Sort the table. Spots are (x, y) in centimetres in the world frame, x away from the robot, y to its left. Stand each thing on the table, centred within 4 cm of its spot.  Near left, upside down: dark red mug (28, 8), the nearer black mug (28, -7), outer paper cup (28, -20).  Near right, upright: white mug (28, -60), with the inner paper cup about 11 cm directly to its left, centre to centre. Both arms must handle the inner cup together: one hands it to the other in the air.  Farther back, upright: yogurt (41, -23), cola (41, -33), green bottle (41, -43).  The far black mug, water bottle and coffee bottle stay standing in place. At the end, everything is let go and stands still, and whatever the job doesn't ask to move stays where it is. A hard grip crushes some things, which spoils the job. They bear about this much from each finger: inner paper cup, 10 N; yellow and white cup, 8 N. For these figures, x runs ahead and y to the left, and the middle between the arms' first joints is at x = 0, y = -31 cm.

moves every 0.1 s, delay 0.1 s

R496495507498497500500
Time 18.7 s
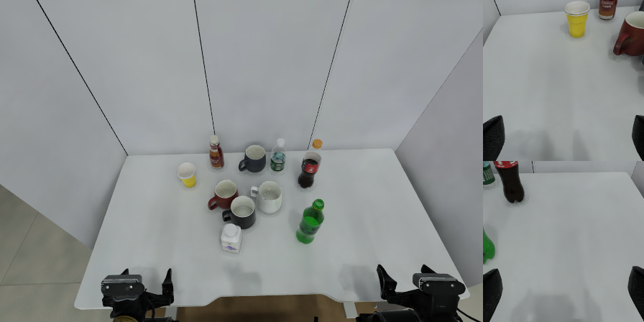C551 R597663297502547588600498499100 L439666294494553585600506504100

R492490515496495501500
R485480527493491502500
R480472537492488502500
R476471539492488502500
R476474538492490502500
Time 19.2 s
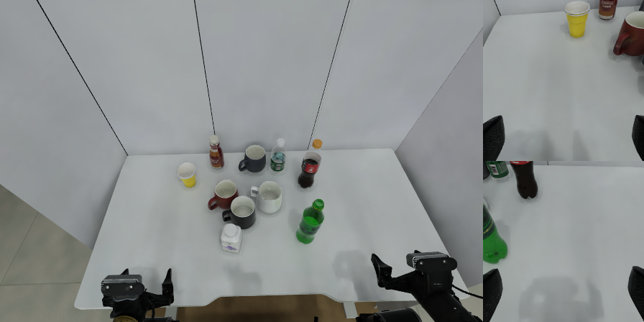C551 R592658305493556583600500509100 L439666294494553585600506504100

R476476536493491501500
R482482527495493501500
R481483526496493500500
R479483528495494500500
R477481533494493500500
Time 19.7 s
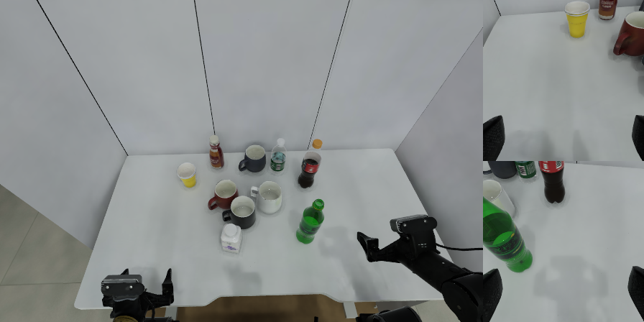C551 R583651316481564575598503522100 L439666294494553585600506504100

R483485526496495500500
R481486525496495499500
R477486526495494500500
R472485530494493500500
R479490523495495499500
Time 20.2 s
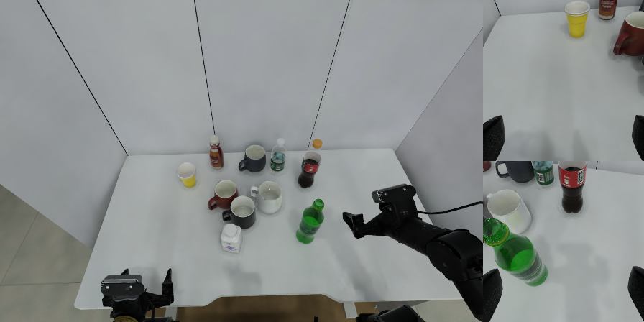C551 R574644328476569568596505529100 L439666294494553585600506504100

R477492522494495499500
R473493524494495499500
R469493529493494499500
R477495522494496499500
R476502521494496498500
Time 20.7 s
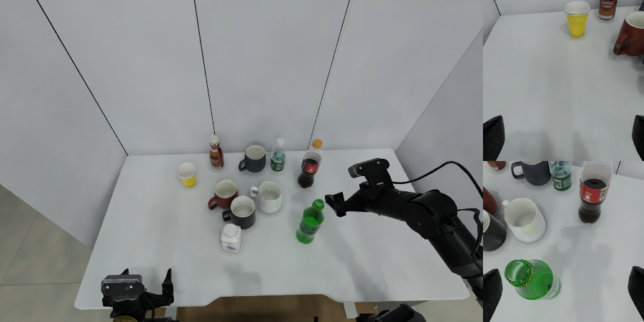C551 R564640338472574561593506535100 L439666294494553585600506504100

R473508522493495497500
R468510527493495497500
R477508520494496498500
R478514518495497497500
R476519518495496497500
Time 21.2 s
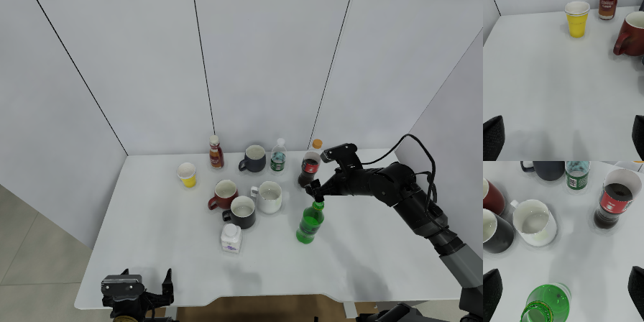C551 R553644347472581552591506541100 L439666294494553585600506504100

R472524522494496496500
R479518518496497497500
R479519517496497497500
R478522518496497496500
R475528520496496495500
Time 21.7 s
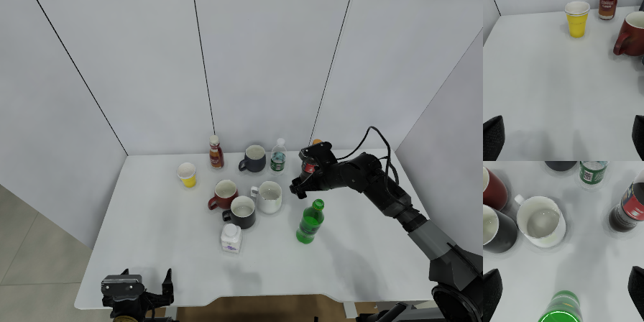C551 R544653354473586544589505545100 L439666294494553585600506504100

R481522515497497496500
R481522515498498497500
R479524516498497497500
R476528518497497496500
R483521514498498497500
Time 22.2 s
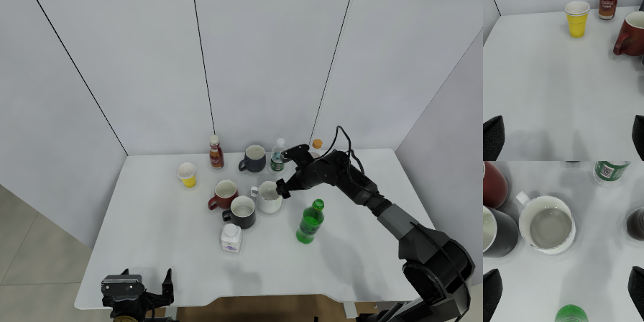C551 R535664359476590537587503548100 L439666294494553585600506504100

R485519512499498497500
R486516511500498498500
R485516511500498498500
R486515510499499498500
R490510508
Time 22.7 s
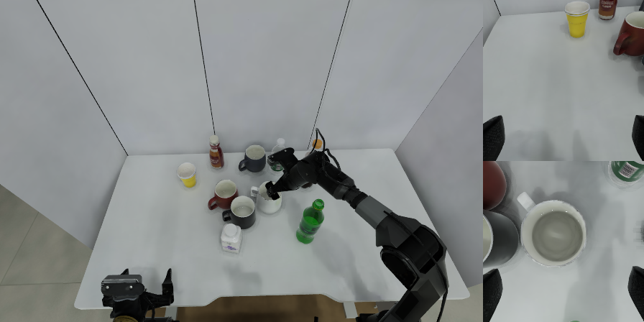C551 R529673363479592532586502551100 L439666294494553585600506504100

R492508507500499498500
R494507505
R494507505
R494507504
R494507505500499499500
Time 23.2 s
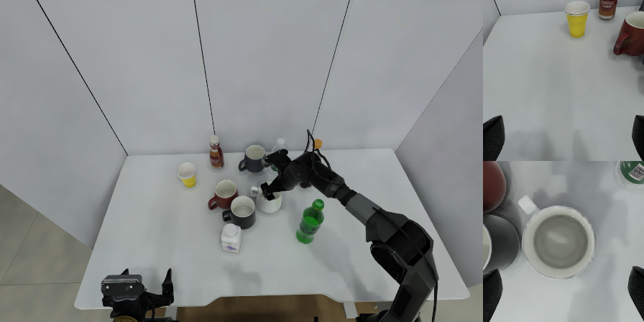C551 R527677364480593531586501552100 L439666294494553585600506504100

R493506506
R494505506
R496503504
R497501503
R498499503
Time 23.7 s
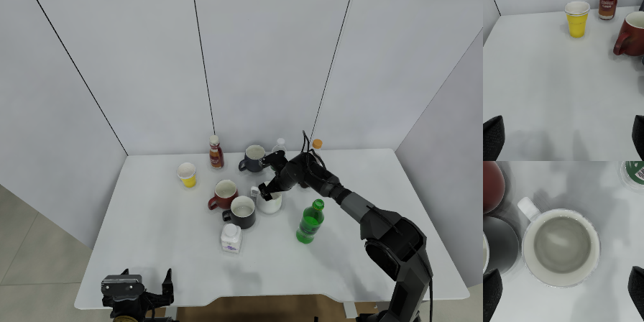C551 R525679365481594530586501552100 L439666294494553585600506504100

R498499502
R498499502
R498499503
R498499502
R498499502
R498499502
R497499502
R497499502
R498499503
R499500503
R499500503
R499500502
R497508503
R495516504
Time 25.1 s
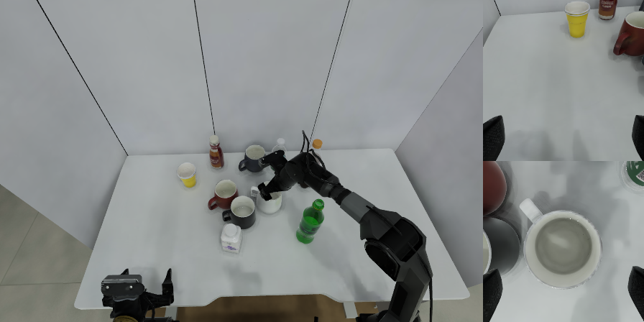C551 R525679365480593530585501552100 L439666294494553585600506504100

R494526506
R494532506500501499500
R495530506
R496526506
R497521505
